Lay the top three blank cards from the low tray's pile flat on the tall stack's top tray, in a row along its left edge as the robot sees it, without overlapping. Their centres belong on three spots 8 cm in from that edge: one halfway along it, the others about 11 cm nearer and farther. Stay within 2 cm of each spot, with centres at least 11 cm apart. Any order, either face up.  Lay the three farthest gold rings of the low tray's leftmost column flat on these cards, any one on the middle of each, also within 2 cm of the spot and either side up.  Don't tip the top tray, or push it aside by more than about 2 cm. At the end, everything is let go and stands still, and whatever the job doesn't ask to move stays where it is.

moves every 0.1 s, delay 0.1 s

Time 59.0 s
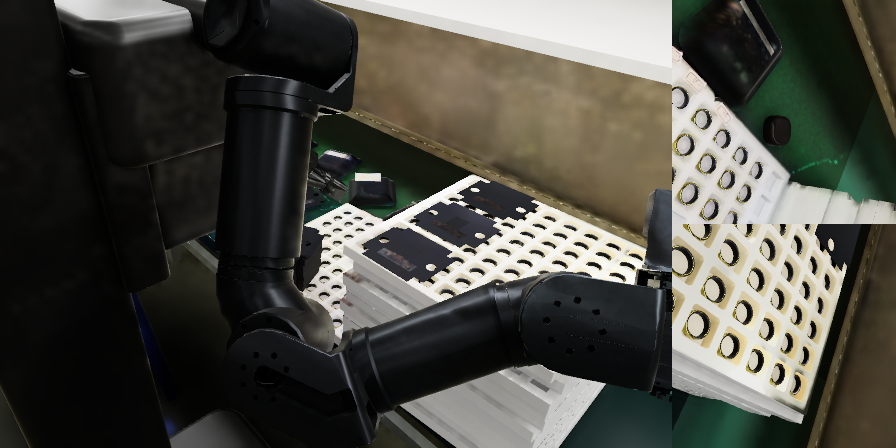C533 R586612377527557578594501466107e489598348 L503648509582557492491500400007e391570539

L480520516
L485515512500498501500
L488513510500498501493
L490510507500499500493
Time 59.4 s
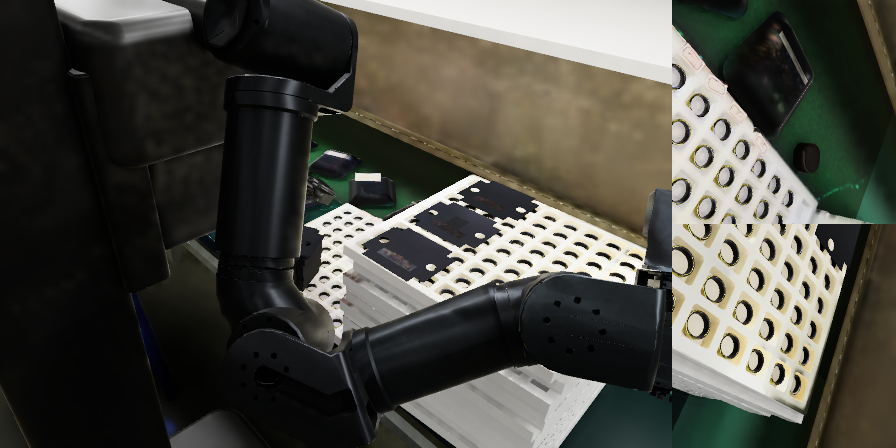C533 R586612377527557578594501466107e489598348 L497654515582557495494500400007e388570538

L491509506500499500500
L492508505
L493506503
L494505503499499500500
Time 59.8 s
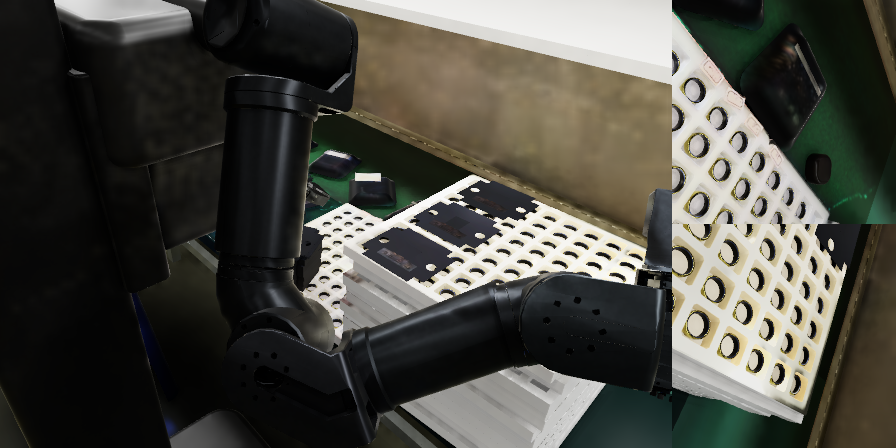C533 R586612377527557578594501466107e489598348 L494658518582557497496500400000e386570537

L494505503
L494506503
L495505503
L497503501
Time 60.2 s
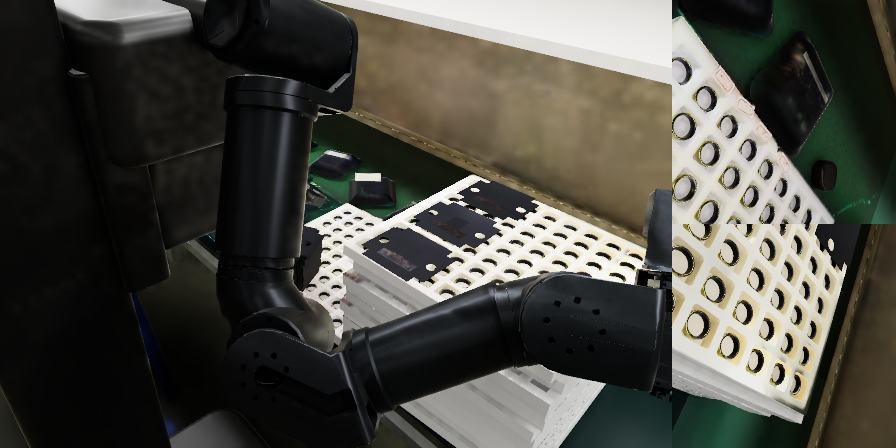C533 R586612377527557578594501466107e489598348 L492660520582557497497500400000e386570537

L498501499
L499500498
L499500498
hold
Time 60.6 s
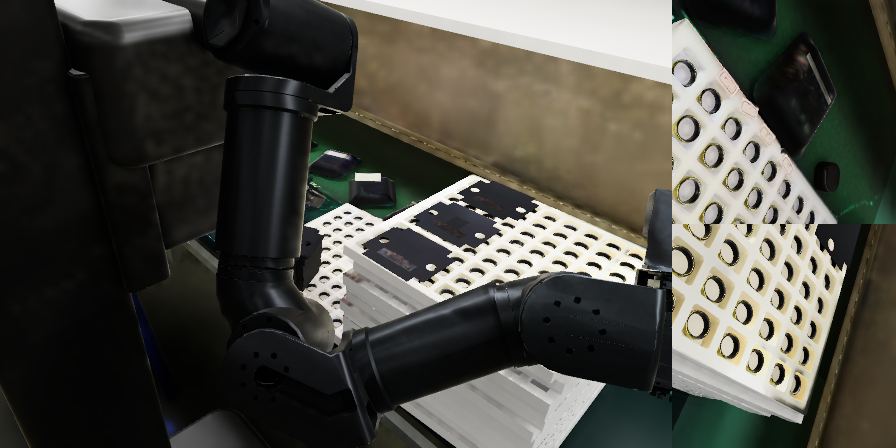C533 R586612377527557578594501466107e489598348 L492660520582557497497500400000e386570536

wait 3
L512505507500499500500
L525510513
L524506512
L523505512
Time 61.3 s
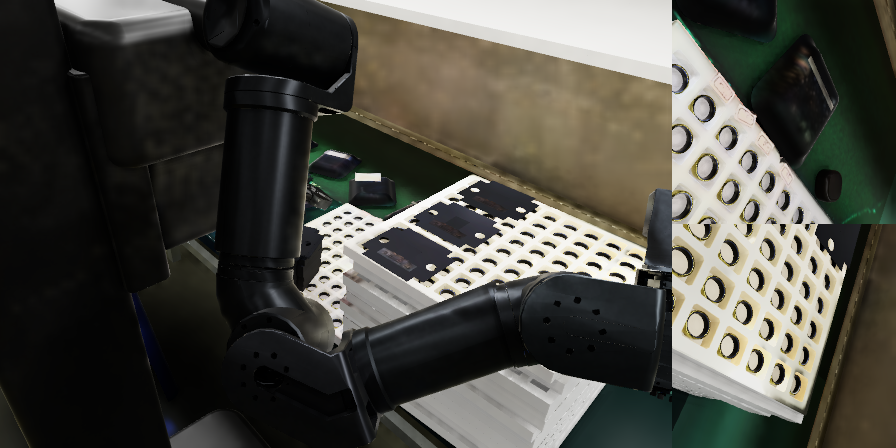C533 R586612377527557578594501466107e489598348 L496663522582557497497499400000e390573536

L522508513
L524506512
L519505511
L512502506
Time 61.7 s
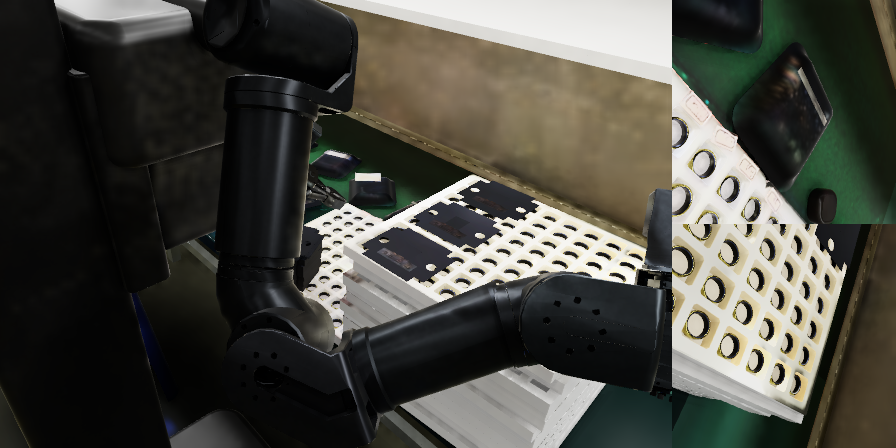C533 R586612377527557578594501466107e489598348 L504666527582557497497499400000e396576536

L509503505
L509506504
L509505504501499500500
L506505502
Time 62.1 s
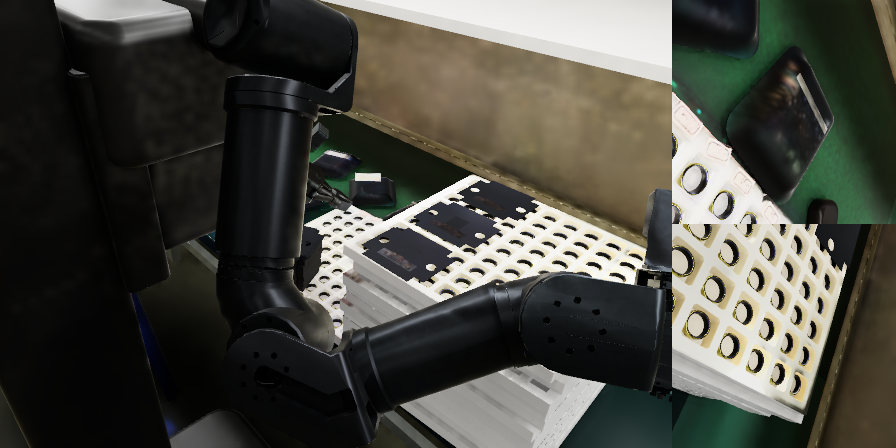C533 R586612377527557578594501466107e489598348 L507668528582558498498500400000e399578535

L504506502
L503507501
L502504500
L502503499
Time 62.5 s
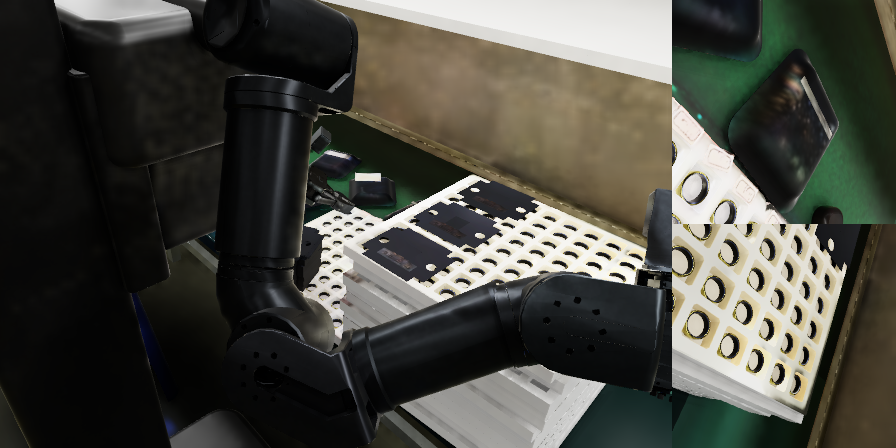C533 R586612377527557578594501466107e489598348 L508670529582558499498500400000e401580534

L502504500
L502503499500500500514
L501501500500500500513
L501500499500500500511
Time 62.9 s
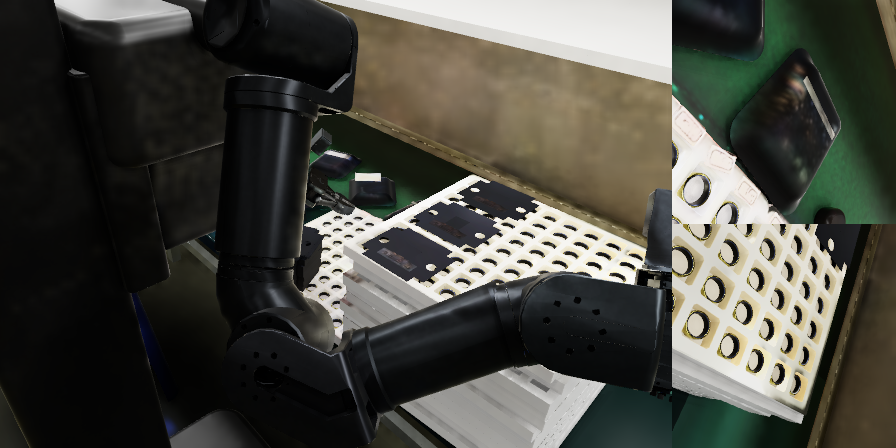C533 R586612377527557578594501466107e489598348 L509671529582557499498501400004e401581534

L500501499500500500507
L500501499500500500507
L500501499500500500507
L500501499500500501507
L500501499500500501507
L500500499500500500507e497503497
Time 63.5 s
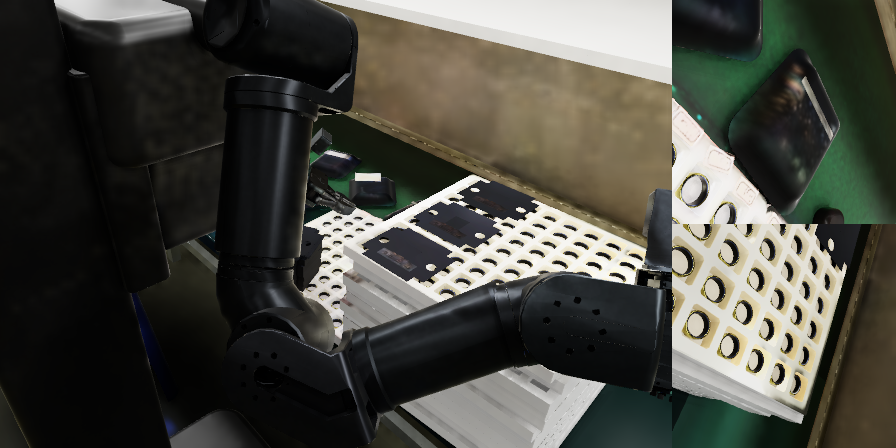C533 R586612377527557578594501466107e489598348 L509671529582557499498501400006e401581534

L500501499500500500507e497503497
L500501500499500500507
L500500499499501500507
L500500499500500500507
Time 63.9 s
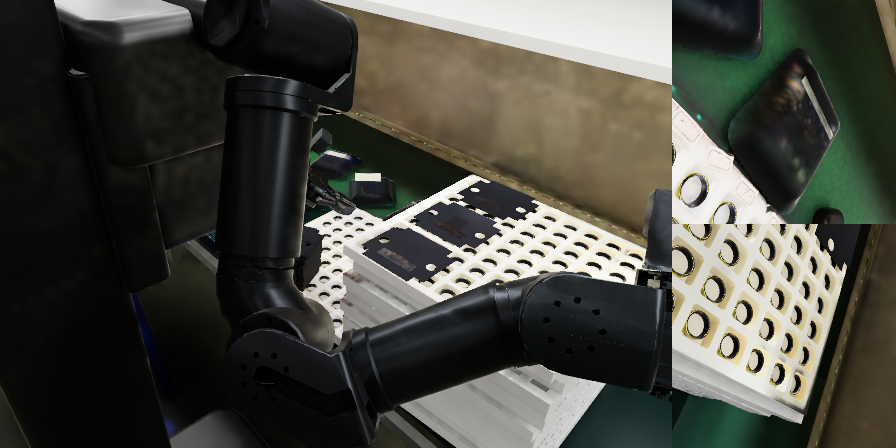C533 R586612377527557578594501466107e489598348 L509671529582557499498500400006e401581533

L500500500500500500507
L500500500500500500507
L499500500500500500507
L499499500500500500507
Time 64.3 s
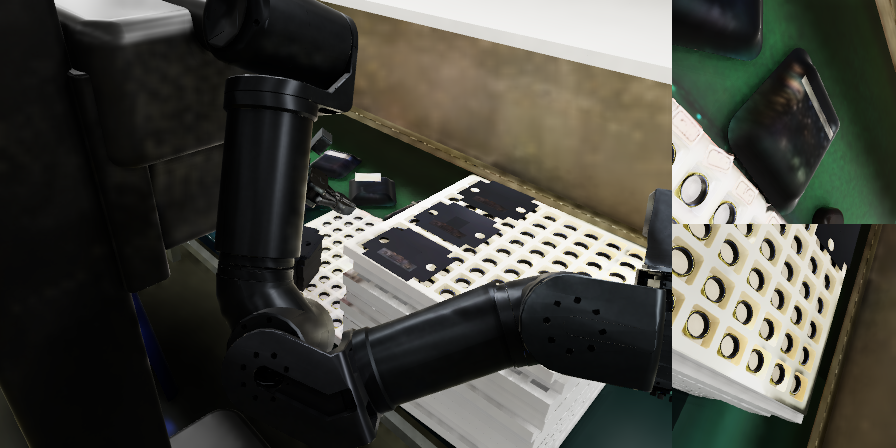C533 R586612377527557578594501466107e489598348 L509671529582557499498500400006e401581533

L500499500500500500507
L500496500500500500507
L499494501500500500507
L500486501500500500507
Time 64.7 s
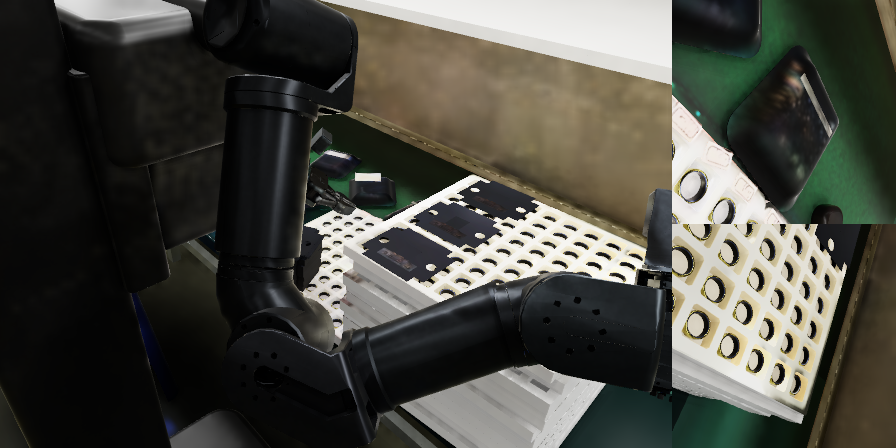C533 R586612377527557578594501466107e489598348 L509670528582557498498500400006e400581534

L501479502501500500507
L502484502500500499507
L502492503500500499507
L502496503501500499507
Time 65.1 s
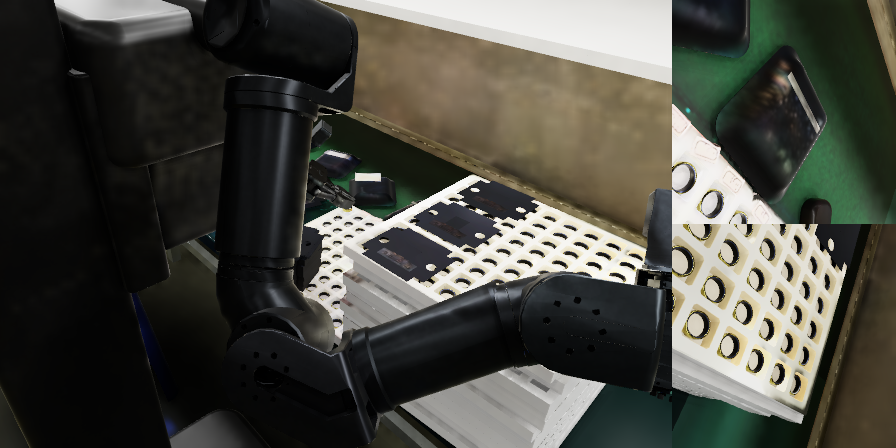C533 R586612377527557578594501466107e489598348 L508666528581558498498500400006e399578535

L502496503501499499507
L502497503500499499507
L502497503500500499507
L501498503500500500507
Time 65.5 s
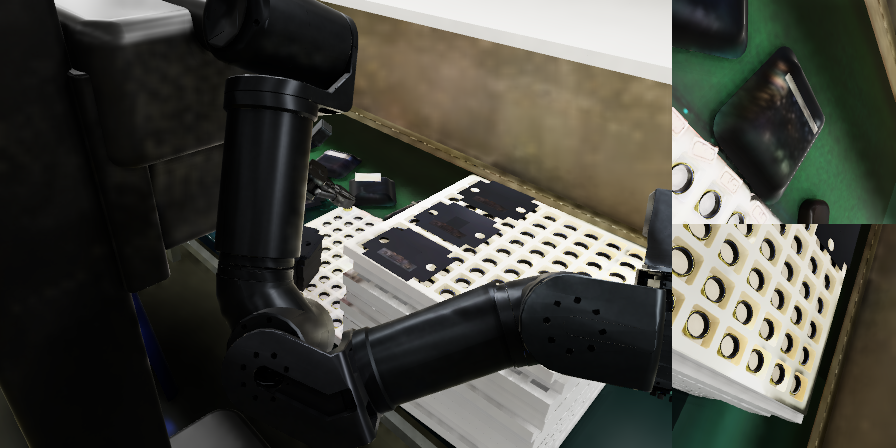C533 R586612377527557578594501466107e489598348 L509665528582558498498500400006e398578535

L501498503501500500507
L501499501500500500507
L500499500500500500507
L500500500500500500507
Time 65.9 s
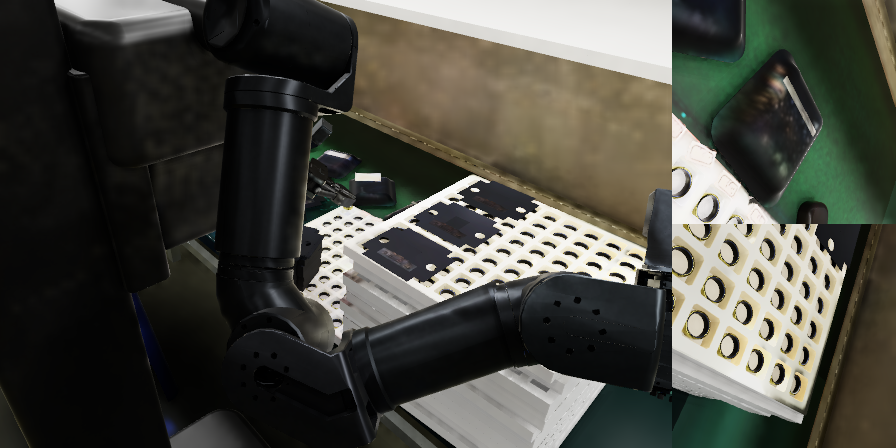C533 R586612377527557578594501466107e489598348 L509665529582558498498500400006e398578535

L500500500500500500507
L500500500500500500507
L503485495500500500507
L506469491500501500507
L514460479500504499507
L520461469500505499507
L523463461500506499507
